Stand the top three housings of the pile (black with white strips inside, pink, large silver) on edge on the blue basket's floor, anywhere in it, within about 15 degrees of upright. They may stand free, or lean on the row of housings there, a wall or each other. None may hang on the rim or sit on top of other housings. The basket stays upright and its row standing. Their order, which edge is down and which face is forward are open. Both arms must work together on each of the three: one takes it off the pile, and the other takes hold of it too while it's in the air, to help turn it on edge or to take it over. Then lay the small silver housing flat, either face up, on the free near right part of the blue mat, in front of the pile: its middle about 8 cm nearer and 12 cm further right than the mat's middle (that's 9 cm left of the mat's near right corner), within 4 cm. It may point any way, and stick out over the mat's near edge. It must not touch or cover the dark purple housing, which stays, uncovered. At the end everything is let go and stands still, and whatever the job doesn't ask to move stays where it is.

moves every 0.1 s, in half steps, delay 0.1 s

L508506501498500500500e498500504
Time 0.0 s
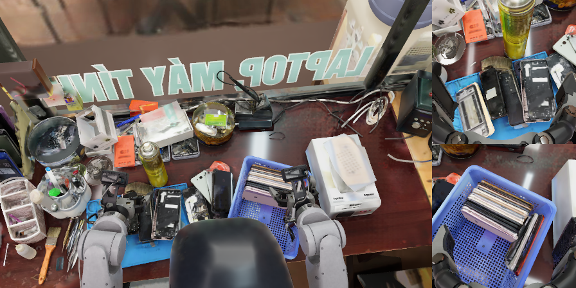C564 R552785356483556581598500521121e572783233 L435781350509557582599501488121e428779227

L530524504492500495500e489500511
L558550507483500493500e476498522
L578574502474500494500e467496533
L585590489470500498500e461492537
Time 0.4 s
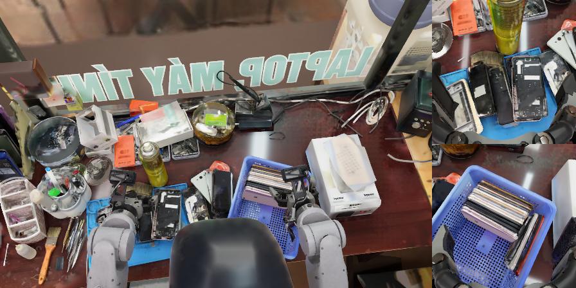C564 R552785356483556581598500521121e572783233 L442788350510563577599496490121e426779230

L578604474468498503500e459490537
L563610461467494507500e459488537
L542602455471494512500e463488533
L521582460477496512500e470488526
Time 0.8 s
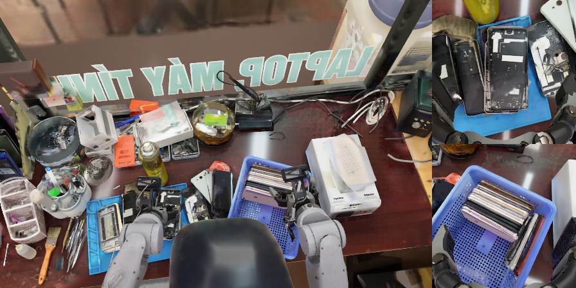C564 R552785356483556581598500521121e572783233 L455809344506579561600495497121e418777236

L508550475487498509500e481492516
L503520490496500504500e491496507
L500504498
hold
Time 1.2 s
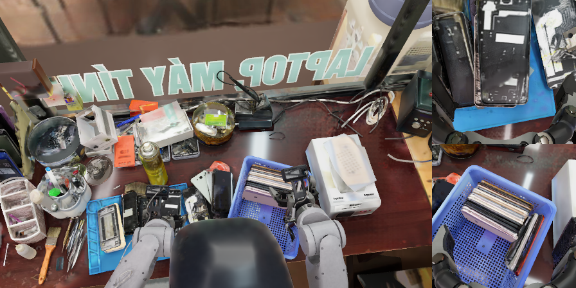C564 R552785356483556581598500521121e572783233 L457818340501584554600500498121e415776239

hold
hold
L500512504498500504469
L500526506494500505469
L502520504496500504477
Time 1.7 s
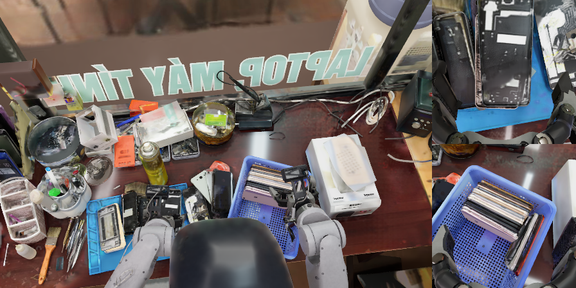C564 R552785356483556581598500521121e572783233 L457819340500585553600501498105e415776240

L502518504498500504493
L502520504
L504522504496500502500
L504516502e499498514
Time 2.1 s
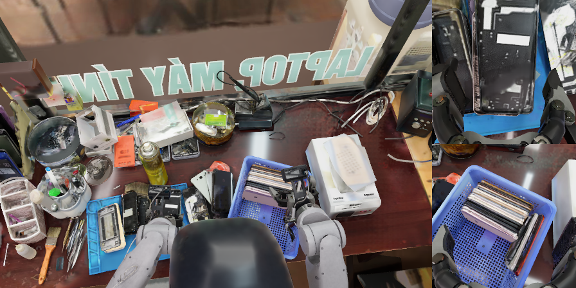C564 R552785356483556581598500521121e572783233 L457823341498586552600504499092e416776242

L504514502498500502500
L500514502
L500508502
L502508502
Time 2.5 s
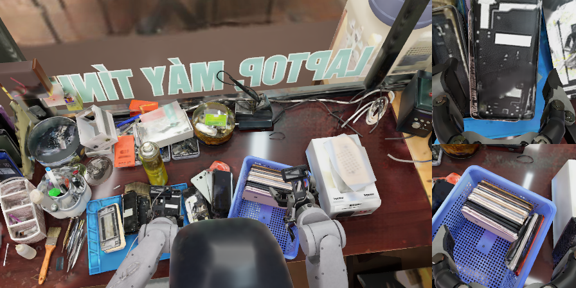C564 R552785356483556581598500521121e572783233 L457826341497586550600505499092e416776243

L502512500
L502510500
L504506496
L504502498
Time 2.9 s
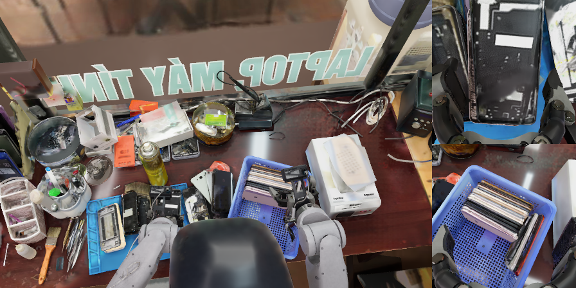C564 R552785356483556581598500521121e572783233 L457828341497586551600505499092e416776243

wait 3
L502502498498502502495
L500502498498502502505
hold
L500500502500500500505
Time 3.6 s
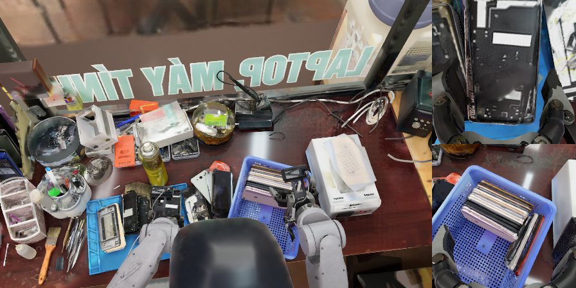C564 R552785356483556581598500521121e572783233 L457828341497587550600505498090e417776243

hold
hold
L500498502502500500505
hold
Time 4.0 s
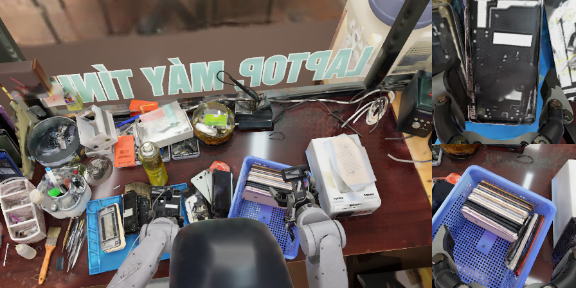C564 R552785356483556581598500521121e572783233 L457828341496587550600505498088e417776243

hold
L500500498500500500505
hold
hold
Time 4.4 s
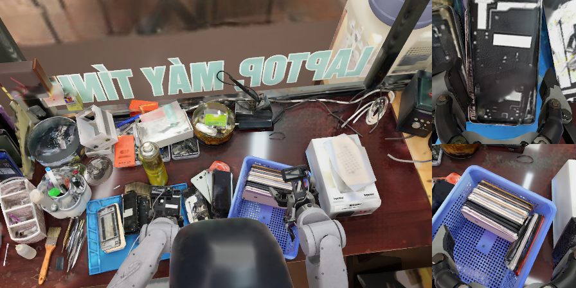C564 R552785356483556581598500521121e572783233 L457828341496586550600505498084e417776243

L500500498500500500505
hold
hold
hold
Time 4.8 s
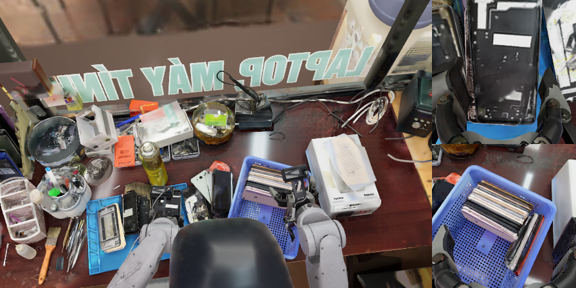C564 R552785356483556581598500521121e572783234 L457828341497586550600505498083e417776243

R486498499496496502460 L500492500500498496500
R474498500490492503460 L502484500502496494500
R448492502483486507460 L504470502507494489500
R432490502477482510460 L508460501509494483500
